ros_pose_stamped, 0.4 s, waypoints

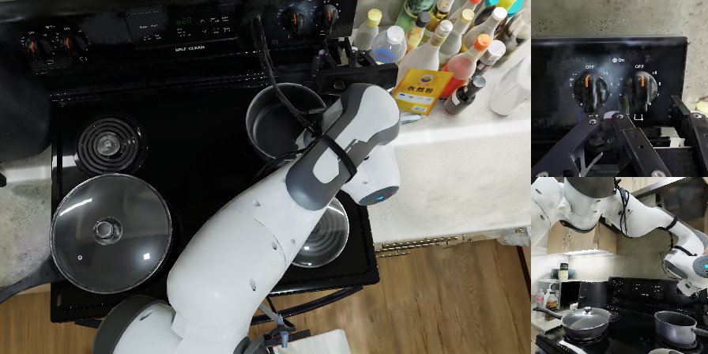R 681 -460 257, 96 -13 -24, -14 -99 -2, 42. Camera 249 -195 1044, 25 -7 -96, -27 -96 0
pose: {position: {x: 0.6813, y: -0.4597, z: 0.2566}, orientation: {x: 0.784, y: -0.061, z: 0.617, w: 0.034}}
gripper: {position: 0.0417}

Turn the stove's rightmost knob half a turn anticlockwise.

pose: {position: {x: 0.6780, y: -0.4649, z: 0.2358}, orientation: {x: 0.792, y: -0.063, z: 0.605, w: 0.045}}
gripper: {position: 0.0420}
